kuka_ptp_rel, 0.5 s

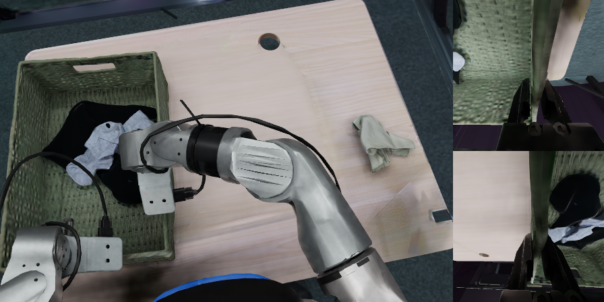R joints -104 -4 101 41 -2 -17 63, 317 64 95, 25 -5 -97, 9 100 -2, 9. L joints -55 96 -68 -52 7 56 -74, 172 243 96, 1 20 -98, -99 10 1, 10. Camera 83 -2 734, 33 -7 -94, -20 -98 0

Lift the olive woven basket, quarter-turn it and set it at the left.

R: PTP_REL {A1 -0.01, A2 0.09, A3 0.06, A4 0.21, A5 0.05, A6 -0.14, A7 -0.03}
R: GRIP(0.0)
L: PTP_REL {A1 0.16, A2 0.00, A3 0.09, A4 0.04, A5 0.04, A6 -0.03, A7 0.04}
L: GRIP(0.5)
